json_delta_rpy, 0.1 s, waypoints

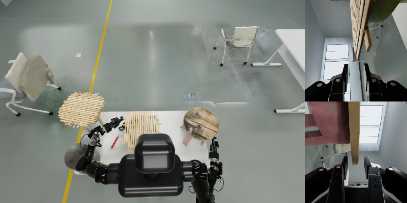R 269 -517 249, 97 -26 -1, 1 0 100, 31. L 452 235 268, 64 -76 -11, -7 8 -99, 27. Camera -95 5 1431, 52 -3 -85, -2 -100 2

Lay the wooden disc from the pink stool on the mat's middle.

{"right": {"position": {"x": 8.7, "y": 6.4, "z": 2.3}, "rotation": {"roll": -0.1, "pitch": -0.4, "yaw": 0.0}, "grip": 0.00}, "left": {"position": {"x": 0.0, "y": -0.6, "z": -0.5}, "rotation": {"roll": -0.2, "pitch": 0.0, "yaw": 0.1}, "grip": 0.32}}
